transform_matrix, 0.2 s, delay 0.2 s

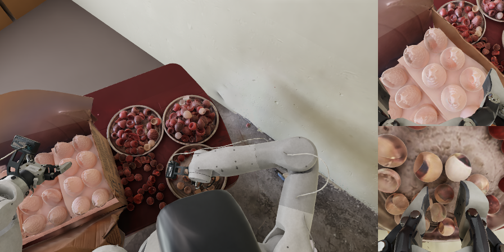R 337 -22 32, 15 10 -98, 95 -29 12, 34. L 360 439 342, 75 -30 -58, -39 -92 -2, 126. Camera 43 17 1169, 42 -3 -91, -9 -100 -1
right matrix: 0.270 0.951 0.152 0.337 0.954 -0.286 0.095 -0.022 0.134 0.119 -0.984 0.032; gripper: 0.034
left matrix: 0.534 -0.385 0.753 0.360 -0.238 -0.923 -0.303 0.439 0.811 -0.017 -0.584 0.342; gripper: 0.126

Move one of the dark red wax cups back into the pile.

right matrix: 0.304 0.942 0.145 0.334 0.944 -0.318 0.088 -0.020 0.129 0.110 -0.985 0.044; gripper: 0.035
